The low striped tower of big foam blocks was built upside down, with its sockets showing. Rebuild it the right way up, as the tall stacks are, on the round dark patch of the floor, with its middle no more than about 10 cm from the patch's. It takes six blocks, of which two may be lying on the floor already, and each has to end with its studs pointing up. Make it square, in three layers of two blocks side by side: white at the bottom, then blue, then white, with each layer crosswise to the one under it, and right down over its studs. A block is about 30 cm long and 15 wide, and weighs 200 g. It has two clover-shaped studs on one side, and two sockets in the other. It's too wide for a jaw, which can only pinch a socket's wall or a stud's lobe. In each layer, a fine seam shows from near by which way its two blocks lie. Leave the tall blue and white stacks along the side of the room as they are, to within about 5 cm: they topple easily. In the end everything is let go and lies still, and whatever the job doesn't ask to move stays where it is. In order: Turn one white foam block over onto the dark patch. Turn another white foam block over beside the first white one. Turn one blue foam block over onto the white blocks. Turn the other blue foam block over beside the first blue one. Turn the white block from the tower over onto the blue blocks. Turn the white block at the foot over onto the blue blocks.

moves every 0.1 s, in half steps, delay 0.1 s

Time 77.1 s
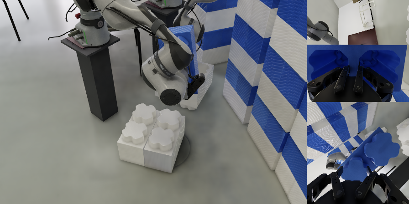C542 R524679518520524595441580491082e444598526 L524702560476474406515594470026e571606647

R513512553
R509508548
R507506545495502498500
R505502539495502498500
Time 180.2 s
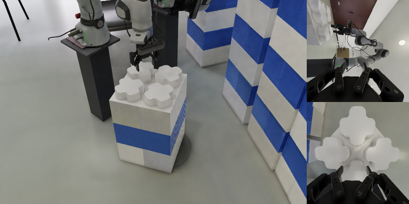C542 R482700539502600499411502455082e441538579 L510664636431468435527406518064e575571666

R478444522503506501500
R478472520503506501500
R480488519503506503500
R483494516503506503500
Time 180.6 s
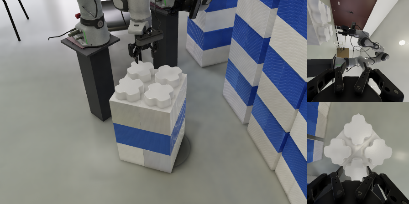C542 R481694540503600499411502455082e432533585 L510664636431468435527406518064e575571666

R486492512503506503500
R489490511
R494490507
R497492503
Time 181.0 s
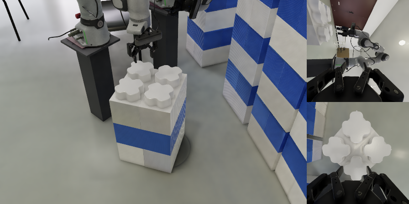C542 R480693542502600500410502457082e431533586 L510664636431468435527406518064e575571666

R499496503
hold
hold
hold
